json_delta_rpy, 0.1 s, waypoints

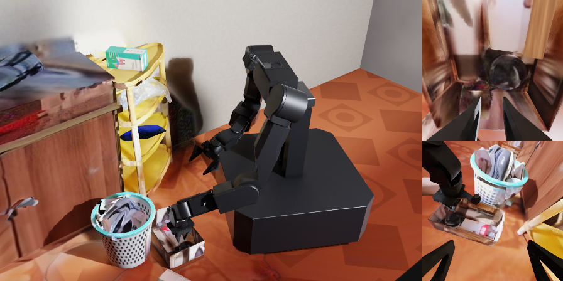R 422 5 315, 78 40 -49, 56 -79 25, 90. L 525 214 95, 1 -1 -100, -92 -38 0, 26. Base. Camera 610 1584 1538, -13 -82 -56, -99 15 0

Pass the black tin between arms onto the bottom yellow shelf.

{"right": {"position": {"x": 1.0, "y": 0.0, "z": 0.3}, "rotation": {"roll": -0.1, "pitch": 0.2, "yaw": -0.6}, "grip": 0.92}, "left": {"position": {"x": -2.3, "y": -1.7, "z": -18.0}, "rotation": {"roll": 0.0, "pitch": 0.7, "yaw": -0.3}}}
